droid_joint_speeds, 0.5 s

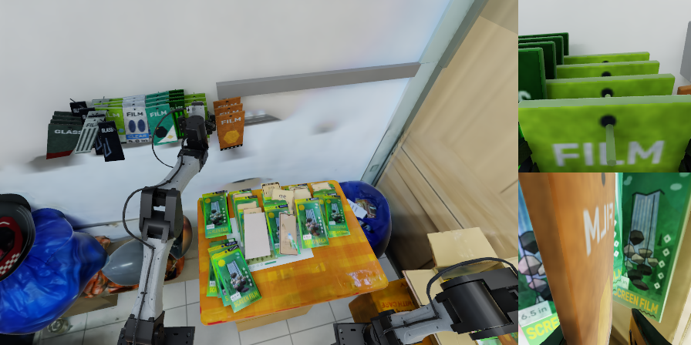R joints -82 95 31 18 2 -88, 47 -682 24, 7 -70 -71, 7 -71 70, 34. L joints -9 146 128 16 -21 2, 721 252 244, 98 20 -3, 20 -98 -5, 88. Camera -84 39 869, 63 -3 -77, -2 -100 2

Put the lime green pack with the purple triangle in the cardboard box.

[0.01, -0.56, 0.06, -0.62, 0.00, 0.01, 0.53, -0.04, -0.38, -0.67, 0.29, 0.01, 0.00, 0.16]
